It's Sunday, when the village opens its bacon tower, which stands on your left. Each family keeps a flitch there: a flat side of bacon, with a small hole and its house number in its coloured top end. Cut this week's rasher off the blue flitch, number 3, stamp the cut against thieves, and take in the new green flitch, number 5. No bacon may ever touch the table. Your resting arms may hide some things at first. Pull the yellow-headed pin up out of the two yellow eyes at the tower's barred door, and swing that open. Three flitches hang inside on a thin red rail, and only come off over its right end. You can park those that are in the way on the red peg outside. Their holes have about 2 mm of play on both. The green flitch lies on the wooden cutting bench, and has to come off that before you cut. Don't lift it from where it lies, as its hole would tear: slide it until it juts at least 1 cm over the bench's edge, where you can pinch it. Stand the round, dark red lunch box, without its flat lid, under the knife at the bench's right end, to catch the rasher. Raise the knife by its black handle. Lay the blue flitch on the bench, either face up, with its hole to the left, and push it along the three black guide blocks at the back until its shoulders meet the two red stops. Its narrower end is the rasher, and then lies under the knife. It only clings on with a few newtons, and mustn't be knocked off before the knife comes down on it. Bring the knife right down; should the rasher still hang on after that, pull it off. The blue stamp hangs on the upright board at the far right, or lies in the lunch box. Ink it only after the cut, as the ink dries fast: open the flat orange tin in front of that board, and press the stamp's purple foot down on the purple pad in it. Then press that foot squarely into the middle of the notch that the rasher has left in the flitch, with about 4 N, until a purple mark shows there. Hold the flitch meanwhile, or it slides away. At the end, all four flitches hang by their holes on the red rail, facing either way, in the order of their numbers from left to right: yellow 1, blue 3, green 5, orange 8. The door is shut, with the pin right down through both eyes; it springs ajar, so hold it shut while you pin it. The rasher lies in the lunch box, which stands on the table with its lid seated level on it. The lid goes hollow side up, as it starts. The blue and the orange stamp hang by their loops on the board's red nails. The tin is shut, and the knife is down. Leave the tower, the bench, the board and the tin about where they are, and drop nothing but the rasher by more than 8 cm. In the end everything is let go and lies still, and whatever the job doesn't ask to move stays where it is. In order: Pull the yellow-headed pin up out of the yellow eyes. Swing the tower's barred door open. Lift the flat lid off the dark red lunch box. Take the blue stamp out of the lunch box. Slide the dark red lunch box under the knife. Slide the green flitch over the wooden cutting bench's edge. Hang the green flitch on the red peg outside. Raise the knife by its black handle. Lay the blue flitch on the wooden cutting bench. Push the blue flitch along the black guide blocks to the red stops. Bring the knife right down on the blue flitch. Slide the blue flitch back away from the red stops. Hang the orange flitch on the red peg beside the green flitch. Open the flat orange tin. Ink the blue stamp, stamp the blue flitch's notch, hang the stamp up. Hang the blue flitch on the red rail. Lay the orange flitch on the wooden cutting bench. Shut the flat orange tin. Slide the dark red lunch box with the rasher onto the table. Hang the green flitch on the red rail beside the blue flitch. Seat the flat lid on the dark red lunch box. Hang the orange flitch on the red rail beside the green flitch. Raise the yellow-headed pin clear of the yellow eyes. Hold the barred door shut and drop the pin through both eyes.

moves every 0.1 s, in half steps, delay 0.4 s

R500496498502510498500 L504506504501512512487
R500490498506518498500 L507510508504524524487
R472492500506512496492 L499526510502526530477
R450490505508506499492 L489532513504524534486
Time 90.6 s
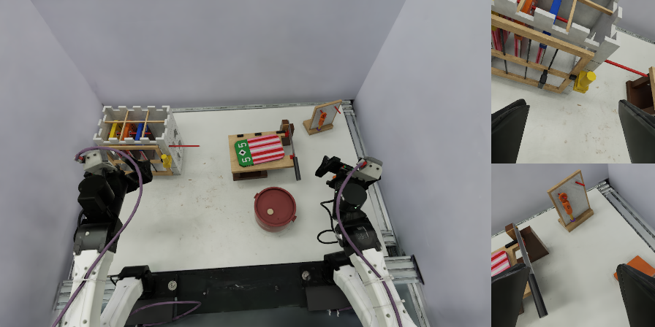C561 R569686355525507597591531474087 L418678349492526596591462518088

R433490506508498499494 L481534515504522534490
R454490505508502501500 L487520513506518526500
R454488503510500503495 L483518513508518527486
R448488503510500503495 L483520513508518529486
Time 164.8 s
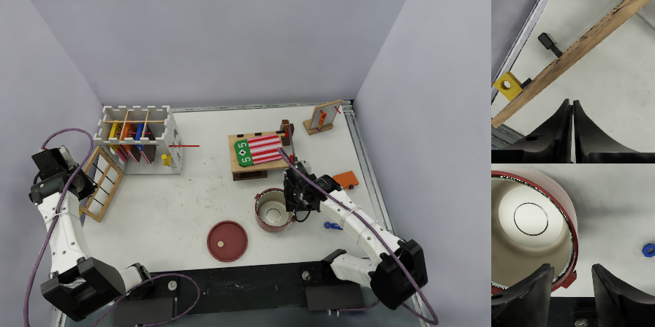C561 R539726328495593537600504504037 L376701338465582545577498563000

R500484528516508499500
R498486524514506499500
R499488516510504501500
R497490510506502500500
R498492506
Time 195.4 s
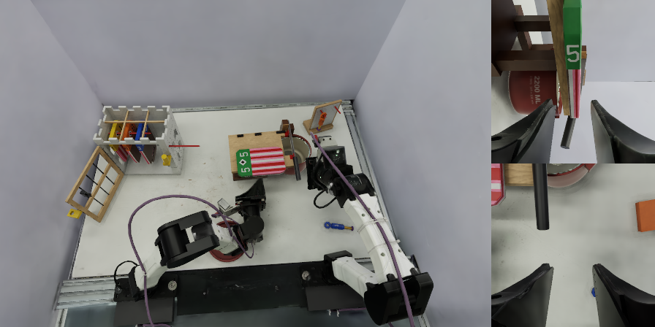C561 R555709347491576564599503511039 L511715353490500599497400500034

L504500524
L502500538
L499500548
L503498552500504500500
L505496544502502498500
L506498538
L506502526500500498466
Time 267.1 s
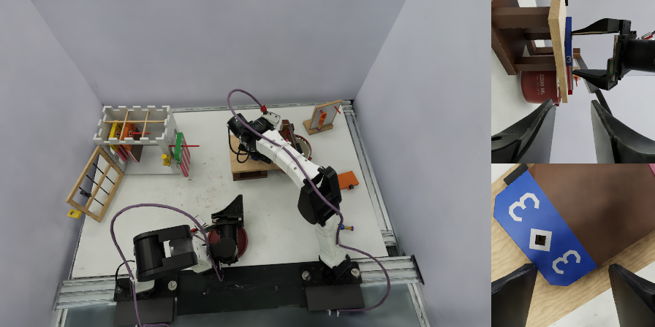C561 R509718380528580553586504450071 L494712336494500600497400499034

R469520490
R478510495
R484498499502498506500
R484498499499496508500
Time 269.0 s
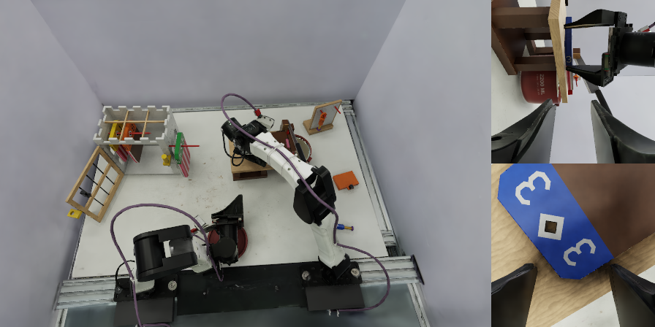C561 R504721378526582552587503451071 L494712336494500600497400499034

R508496506
R511494511504500498500
R519496513
R527496516
R527496512
R533496510
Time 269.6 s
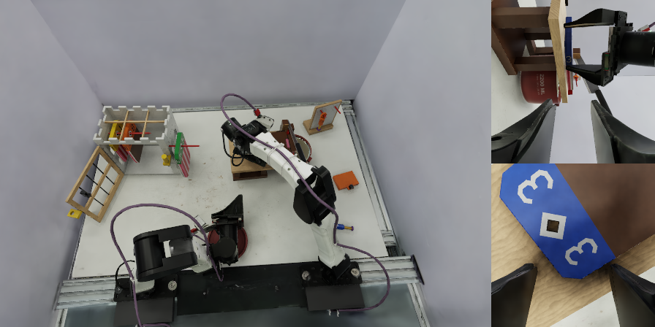C561 R504721378526582552587503452071 L494712336494500600497400499034

R540498509
R544498509
R550500509500508498500
R552500507498508498500
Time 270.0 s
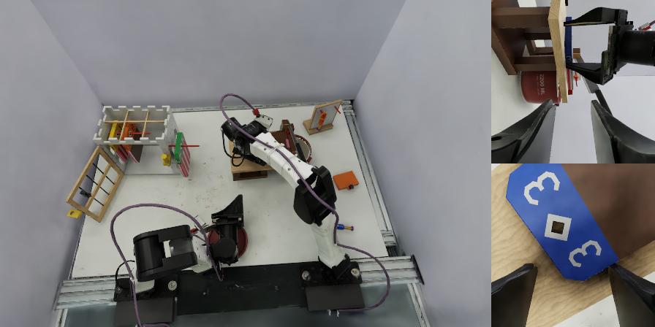C561 R504721379524581553589503454071 L494712336494500600497400499034

R548500505498508498500
R546500505498508496500
R542500503500508496500
R538500502500508496500
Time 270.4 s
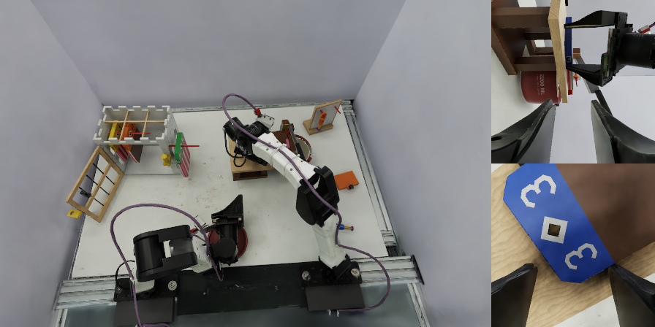C561 R505721379524581554589504454071 L494712336494500600497400499034

R538500502500508496500
R538502502498508496500
R538500502498508496500
R536502502498506496500
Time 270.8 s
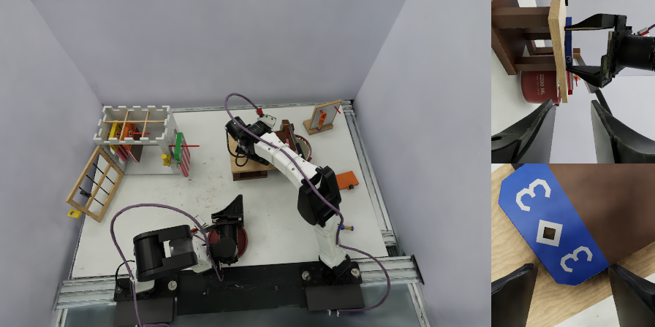C561 R506721379523581554589505454071 L494712336494500600497400499034

R530502502498506494500
R530502502498506494500
R526502502498504494500
R522500501500504494500
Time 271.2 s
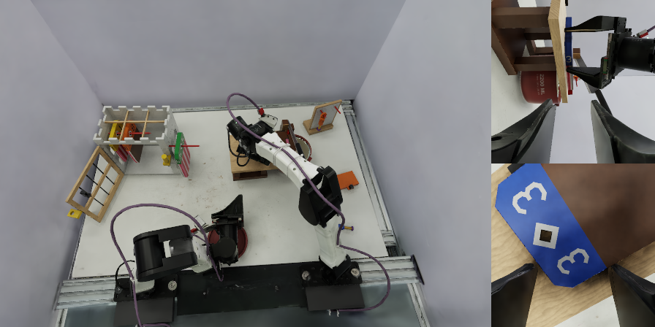C561 R507721380523581553588505453071 L494712336494500600497400499034

R520500499500504494500
R518500499500504494500
R514500499
R512500499
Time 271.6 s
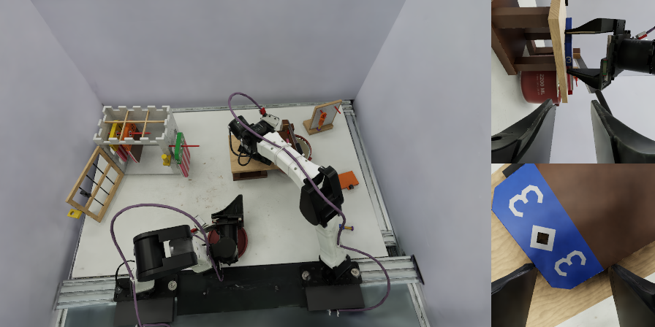C561 R508721380524581553588505452071 L494712336494500600497400499034

R512500499
R510500499
R510500499
R510500501
R508500501
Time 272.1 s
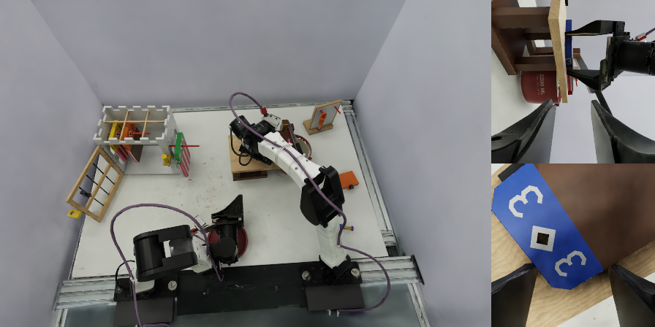C561 R509721380525581553588505452071 L494712336494500600497400499034

R508500501
R508500501
R508500501
R508500501
R508500501
R508500501
R508500501
R508500501
R508500501500500498516
R508500501500500498516
R506500500500500498512
hold
R496500500
R496500500
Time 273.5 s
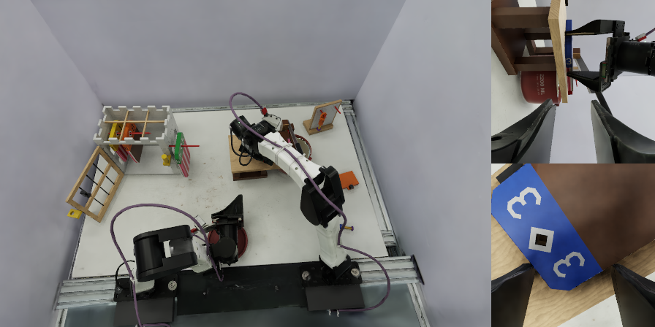C561 R511721380527580553587503451086 L494712336494500600497400499034

R496500500
R490498497
R484498493500496502500
R473490486502492504500
R463484482502490504500
R461464477505488508500
R460446473509488511500
R468420472513486513500
R474396468515484515500
R493376457509476511500
R501370450503466508500
R507366452502454506500
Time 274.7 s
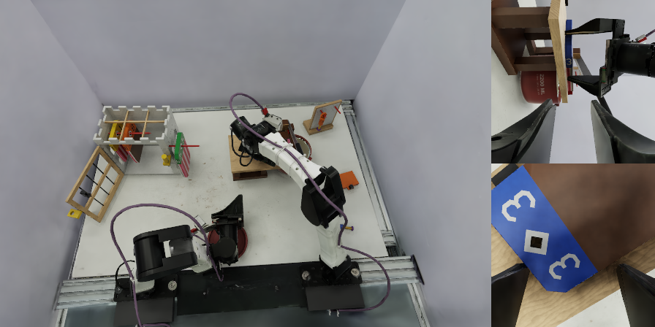C561 R511720379527580554588503452087 L494712336494500600497400499034

R511358459503446508500
R521364459505438512500
R527372456507432514500
R527400454509428513482
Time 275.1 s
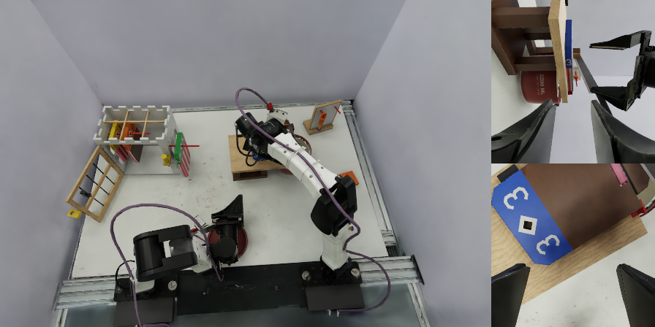C561 R517704373525578558591501460087 L494712336494500600497400499034

R525430456509426511482
R498460472509436513487
R491486489513442515467
R488502501519446515468
